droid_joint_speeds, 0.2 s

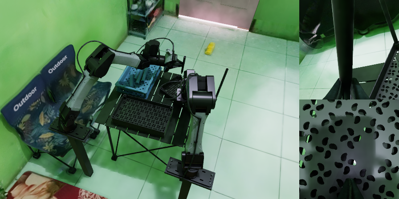R joints 19 109 61 -14 -2 1, 400 -165 24, 43 18 -88, 33 -94 -3, 0. L joints -30 135 99 21 38 37, 502 -101 175, 35 -91 -20, -86 -23 -46, 11. Camera -497 -318 1034, 61 25 -75, 37 -93 0

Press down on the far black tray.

[0.00, 0.02, -0.02, -0.05, -0.01, 0.00, 1.00, 0.00, 0.00, 0.00, 0.00, 0.00, 0.00, 1.00]
